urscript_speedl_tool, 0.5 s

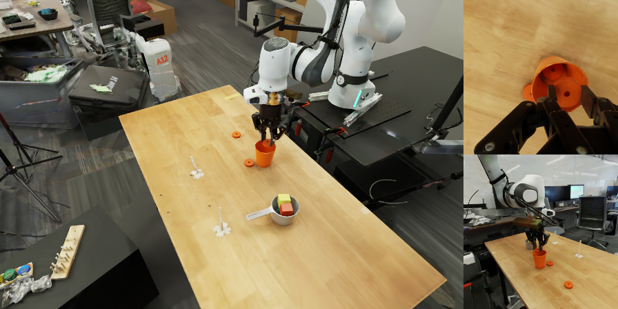R 124 643 766, 1 100 -2, 76 -3 -65, 36. Camera 755, -1 68 73, 100 1 0

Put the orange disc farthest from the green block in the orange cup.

speedl(in_tool([0.000, 0.000, -0.001, 0.00, 0.00, 0.00]), a=5)
rq_move(255)
